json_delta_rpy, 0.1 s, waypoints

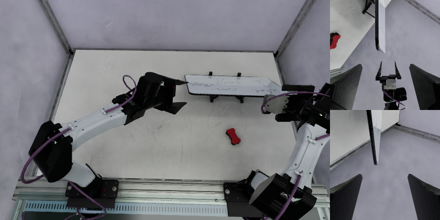R 291 -440 256, 79 6 -61, 61 -2 79, 78. L 310 -38 246, 61 -61 -50, 60 -4 80, 78. Camera -174 14 960, 50 2 -87, 2 -100 0

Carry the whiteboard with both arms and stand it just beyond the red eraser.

{"done": true}
